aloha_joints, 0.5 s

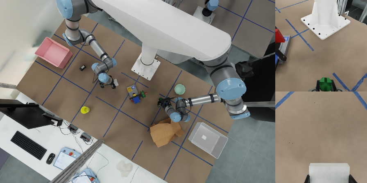R joints 31 -68 110 -91 116 107, 362 -196 95, -8 7 -99, -64 -77 0, 78. L joints -41 -88 -108 -138 -148 51, 271 329 150, -34 -46 -82, -78 62 -2, 26. Camera 445 151 1362, -10 -6 -99, -50 87 0
[-0.721, -1.545, -1.889, -2.410, -2.584, 0.897, 0.30, 0.550, -1.187, 1.917, -1.580, 2.029, 1.871, 0.89]

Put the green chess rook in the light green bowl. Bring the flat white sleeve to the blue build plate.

[-0.506, -1.164, -2.067, -2.481, -2.426, 1.143, 0.14, 0.623, -0.784, 1.531, -1.574, 2.055, 2.403, 0.76]
